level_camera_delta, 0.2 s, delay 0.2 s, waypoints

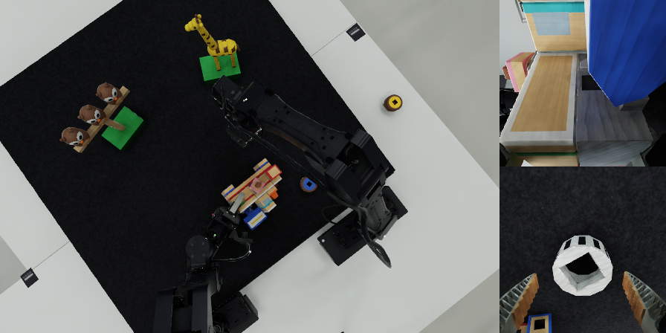R -1 776 158, -4 100 -2, 68 4 73, 77. L -33 768 -50, 52 24 82, -20 97 -16, 62. Camera 833, 0 100 6, 100 0 0

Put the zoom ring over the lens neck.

R499499500500500501501 L500500501499500500479
